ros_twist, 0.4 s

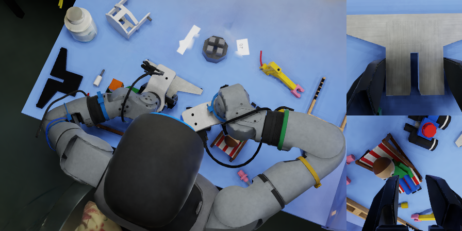R 200 -68 137, 1 0 -100, 78 63 1, 29. L 246 95 13, 56 -8 -83, -15 -99 0, 60. Camera -14 -32 1008, 20 8 -98, 36 -93 0

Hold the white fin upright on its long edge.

right_twist: {linear: {x: 0.000, y: 0.000, z: 0.000}, angular: {x: 0.00, y: 0.00, z: 0.00}}
right_gripper: {position: 0.030}
left_twist: {linear: {x: -0.005, y: -0.002, z: -0.001}, angular: {x: 0.00, y: 0.00, z: 0.00}}
left_gripper: {position: 0.019}
